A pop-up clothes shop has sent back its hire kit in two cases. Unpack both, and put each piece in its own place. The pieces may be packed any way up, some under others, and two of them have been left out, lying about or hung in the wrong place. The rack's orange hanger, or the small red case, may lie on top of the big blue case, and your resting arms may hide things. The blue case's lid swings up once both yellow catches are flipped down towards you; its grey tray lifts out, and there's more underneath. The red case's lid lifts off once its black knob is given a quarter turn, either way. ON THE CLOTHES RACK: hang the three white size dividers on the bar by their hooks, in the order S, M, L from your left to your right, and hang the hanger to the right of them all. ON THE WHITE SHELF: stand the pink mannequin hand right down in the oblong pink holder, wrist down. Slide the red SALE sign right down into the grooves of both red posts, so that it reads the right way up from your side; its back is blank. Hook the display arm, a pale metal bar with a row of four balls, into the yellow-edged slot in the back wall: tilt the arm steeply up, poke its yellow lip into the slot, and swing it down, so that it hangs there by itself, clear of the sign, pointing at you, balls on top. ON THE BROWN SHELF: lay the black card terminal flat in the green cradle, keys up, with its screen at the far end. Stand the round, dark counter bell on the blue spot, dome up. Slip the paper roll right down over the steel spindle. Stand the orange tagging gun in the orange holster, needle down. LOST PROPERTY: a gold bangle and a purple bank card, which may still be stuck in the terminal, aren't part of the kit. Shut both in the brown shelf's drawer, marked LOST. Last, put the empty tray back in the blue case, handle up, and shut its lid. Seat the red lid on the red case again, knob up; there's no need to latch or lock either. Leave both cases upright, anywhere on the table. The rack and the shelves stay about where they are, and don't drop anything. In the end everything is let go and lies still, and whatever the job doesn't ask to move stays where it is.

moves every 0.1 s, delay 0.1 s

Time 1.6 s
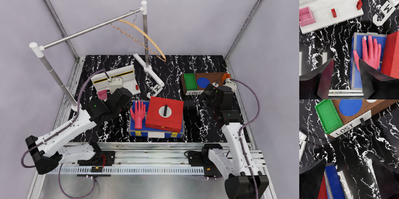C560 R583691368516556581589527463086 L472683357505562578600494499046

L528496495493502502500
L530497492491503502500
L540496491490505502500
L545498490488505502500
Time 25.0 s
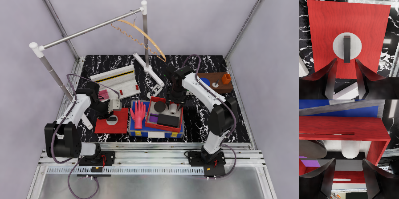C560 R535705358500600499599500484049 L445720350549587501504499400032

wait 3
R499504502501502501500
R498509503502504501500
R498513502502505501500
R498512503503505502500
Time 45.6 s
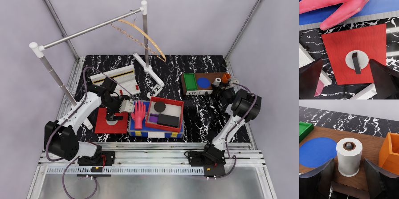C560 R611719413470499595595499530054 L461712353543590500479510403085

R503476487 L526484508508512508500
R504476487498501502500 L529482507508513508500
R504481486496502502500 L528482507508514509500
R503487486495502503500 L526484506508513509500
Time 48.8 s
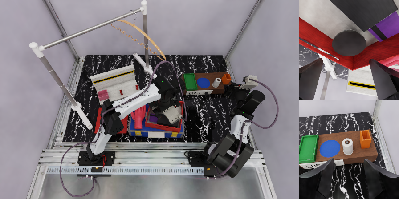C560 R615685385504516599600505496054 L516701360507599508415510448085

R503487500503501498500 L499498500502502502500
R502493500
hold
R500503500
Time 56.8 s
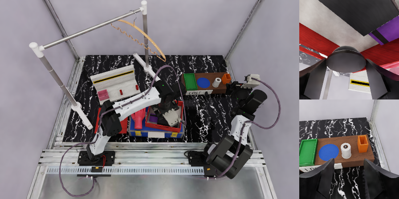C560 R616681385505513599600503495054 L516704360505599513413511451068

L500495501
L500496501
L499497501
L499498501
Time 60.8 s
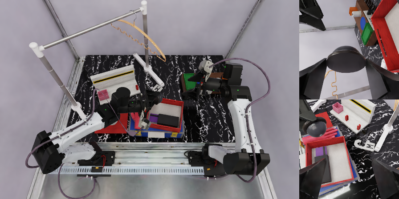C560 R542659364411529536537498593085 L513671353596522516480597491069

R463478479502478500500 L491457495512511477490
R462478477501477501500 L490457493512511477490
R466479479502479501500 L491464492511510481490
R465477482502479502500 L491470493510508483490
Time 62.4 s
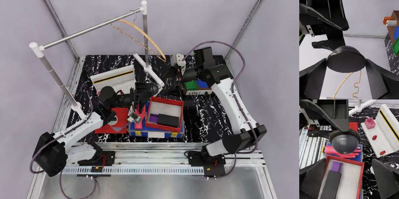C560 R515651358405531498497495600085 L508657355599492507508600502069

R491496493501497501500 L498503499
R494496495501497501500 L498503498
R496497495 L498502498
R497497496 L498502498
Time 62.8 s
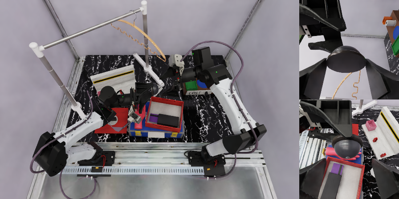C560 R513650357405531497495495600085 L508657356599492507508600502069

R497497495 L498501498
R497497496 L498499498
R497497496 L499497499
R497497496 L499496499
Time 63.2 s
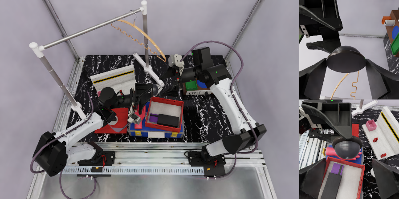C560 R513650357405531497495495600085 L507658355599492507508600503069

R498497497 L499497499
R499496497
R500496498
R500496498
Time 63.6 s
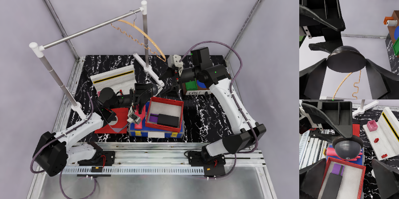C560 R513650356405531496494495600085 L507658355599491506509600503069

R500496498
R500497498
R500498498
hold
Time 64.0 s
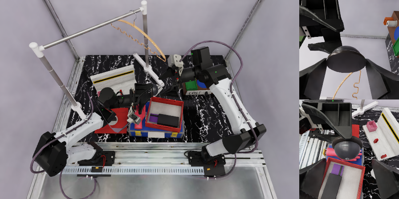C560 R513650356405530496494494600085 L507657355599491506509600504069

hold
hold
L501502501
L501502501
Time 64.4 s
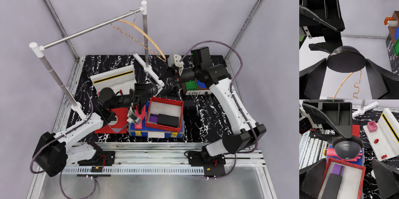C560 R512650356405530496494495600085 L507657355599490506509599504069

L501502501
hold
hold
L501502501
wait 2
R495501501500501500500
R490502502501502500500
R487503502
R487506503500503499500
R490510505500504498500
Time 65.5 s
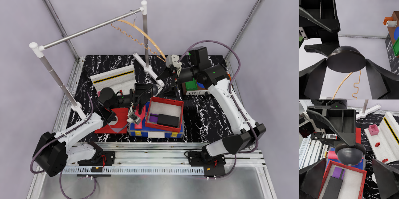C560 R509649354404529493491494599085 L507658355599491506509600503069

R491511506500505497500
R492512506500505497500
R492512507500505498500
R492513507500505498500
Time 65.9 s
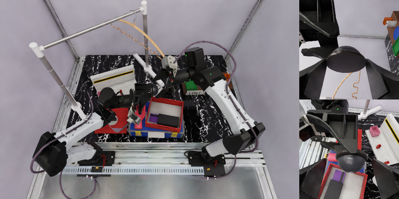C560 R506650354405529493490494599085 L507658355599491506509600503069

R493513508500505498500
R495510507500505498500
R495510506500504498500
R495512505499504498500
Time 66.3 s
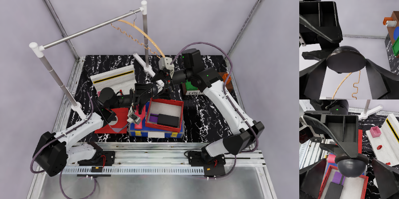C560 R504651354405529493491494599085 L507658355599491506509600503069

R496513505499504497500
R498513506499504497500
R500510507500505498500
R500510507500504498500
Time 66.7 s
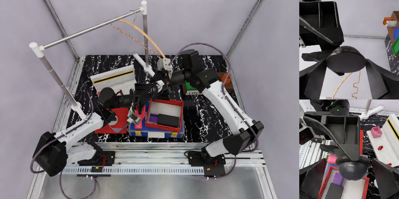C560 R502652353405529492490495599085 L507658355599491506509600503069

R500510507499504498500
R501509506500504498500
R501508506500504498500
R501505504500503499500
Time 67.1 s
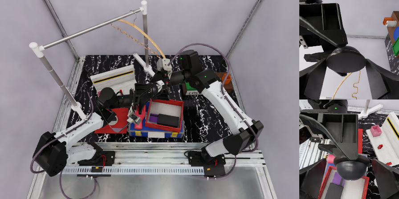C560 R502654354405531494492496600085 L507658355599491506509600503069

R501500502
R500498500
R500497499
hold
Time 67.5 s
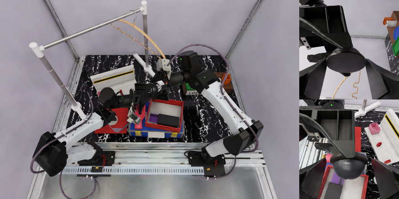C560 R503654355405531496494495600085 L507658355599491506509600503069

hold
hold
hold
R500501499500500500469
R500501499500500500469
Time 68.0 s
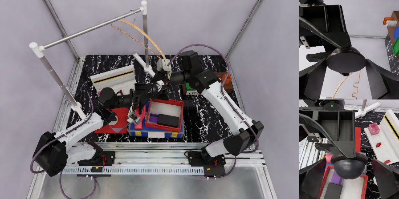C560 R503654355405531496494495600076 L507658355599491506509600503069

R500501499500500500478
R500500499499499500486
R500500499499499499486
R500500499499499499486
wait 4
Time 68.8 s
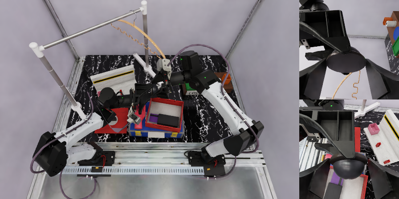C560 R503654355405531496494495600069 L507658355599491506509600503069

hold
hold
hold
hold
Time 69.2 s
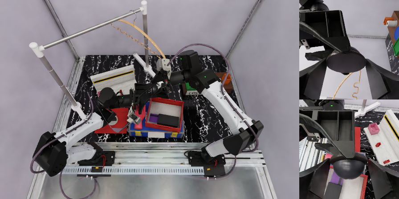C560 R503654355405532496494494600069 L507658355599491506509600503069

hold
L500501500500500500518
L500500500500500500518
L500500500500500500516
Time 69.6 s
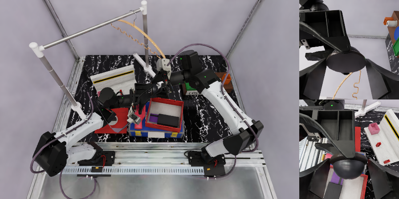C560 R503655354406533495494497600069 L507658355599491507509600503084

R498497502
R497496504503500503490
R497496504503500503490
R498496504503500503490
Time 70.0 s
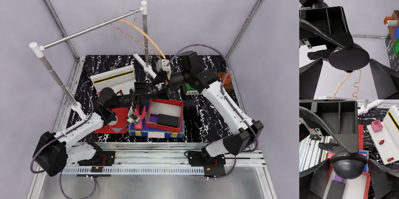C560 R503655354406533495494497600069 L507658355599491507509600503085

R498498502502500502490 L500501498
L500501498500502500500
R500502500 L495502495
R501503499 L489503493499503500500
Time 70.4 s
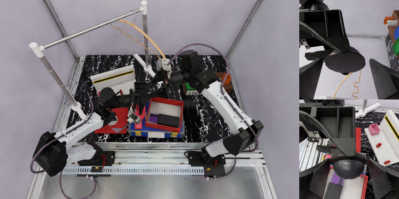C560 R502654355405531495494495600069 L507658355599491507509600504085

R501501499 L482504491
L478506488499503501500
R502500499 L478507487498503501500
R502500500501501499490 L479509487498503501500
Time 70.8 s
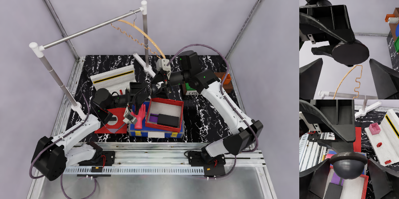C560 R502655355405531495494496600069 L501656354599489507510599506085

R508505504503503496490 L482512490496503502500
R514509508504505494490 L485514493496502502500
R524517515507509490490 L491512495496502502500
R533523521509513486490 L496512496495502502500
